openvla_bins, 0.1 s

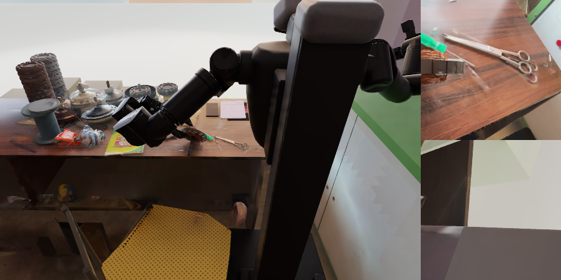R 832 -398 1414, -40 6 92, 89 -24 40, 92. L -97 -43 1280, 72 41 56, -21 90 -39, 52. Camera 800, 0 -82 -57

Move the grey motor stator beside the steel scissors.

128 128 128 128 128 128 255 130 129 130 128 128 128 121
